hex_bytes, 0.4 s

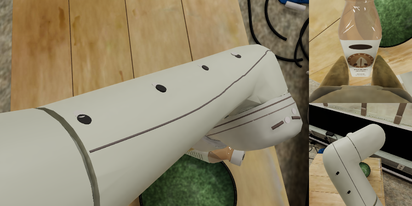R 50 650 187, -26 96 12, -42 0 -91, 69. Camera 792, 0 93 35, 100 0 0

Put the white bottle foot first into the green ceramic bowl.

B62AFF8867FA8F280BCED
